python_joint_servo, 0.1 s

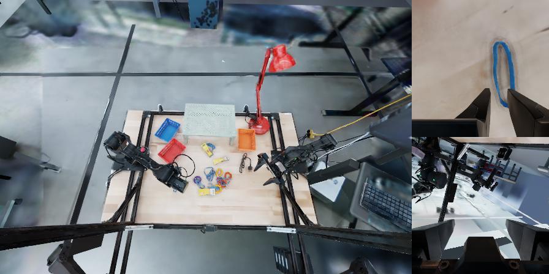R joints 24 5 0 4 -14 -19, -127 -249 197, -59 81 -2, -76 -56 -32, 79. L joints -28 98 58 -50 0 -92, -142 212 53, 0 0 -100, -46 -89 0, 14. Camera -307 26 1043, 43 0 -90, 1 -100 0
right.servo_j([0.411, 0.094, 0.006, 0.072, -0.251, -0.335])
right.gripper.move(0.079)
left.servo_j([-0.484, 1.710, 1.016, -0.871, -0.004, -1.612])
left.gripper.move(0.014)

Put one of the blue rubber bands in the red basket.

left.servo_j([-0.484, 1.720, 1.004, -0.850, -0.003, -1.639])
left.gripper.move(0.013)
